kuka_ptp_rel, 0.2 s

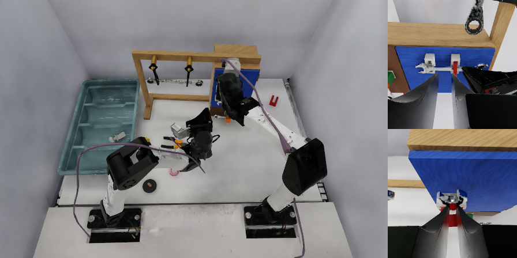R joints 30 93 79 -10 29 12, 452 -132 268, 93 -2 -36, -2 -100 0, 11. L joints -61 115 62 53 -68 -91, 370 -57 213, 99 12 0, 0 3 100, 20. Camera -167 10 942, 53 -2 -85, -2 -100 1

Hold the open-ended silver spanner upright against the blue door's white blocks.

R: PTP_REL {A1 -0.02, A2 0.00, A3 -0.28, A4 0.26, A5 -0.03, A6 -0.01}
R: GRIP(0.0)
L: GRIP(19.5)
